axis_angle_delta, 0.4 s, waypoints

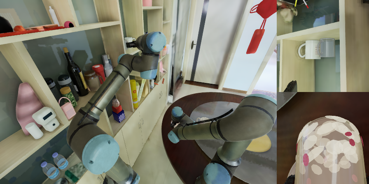R 464 -142 104, 47 -7 -88, -72 55 -42, 80. L 431 159 828, 87 46 -17, -47 89 0, 87. Camera -338 -2 977, 82 19 -55, 17 -98 -9

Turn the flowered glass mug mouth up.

right position: 0.3 -0.1 0.8; rotation: 0.75 -0.27 -0.60 18.5; gripper: 3.9
left position: 0.0 0.0 0.0; gripper: 8.8
